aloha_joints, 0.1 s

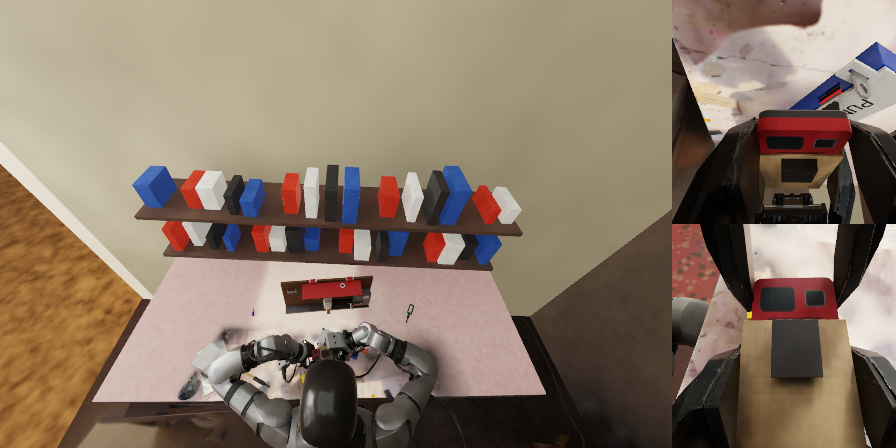R joints -70 -51 54 -20 50 39 48, 212 29 92, -20 73 -66, 97 25 -3, 54. L joints -77 78 -44 -40 87 -73 13, 202 69 93, 13 -49 -86, 96 27 -1, 47. Camera -69 12 1021, 70 1 -72, 4 -100 3
[-1.345, 1.356, -0.770, -0.704, 1.520, -1.273, 0.235, 0.59, -1.224, -0.887, 0.935, -0.351, 0.873, 0.680, 0.831, 0.68]

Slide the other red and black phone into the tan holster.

[-1.346, 1.356, -0.771, -0.704, 1.520, -1.271, 0.236, 0.90, -1.225, -0.883, 0.936, -0.351, 0.871, 0.678, 0.832, 0.52]
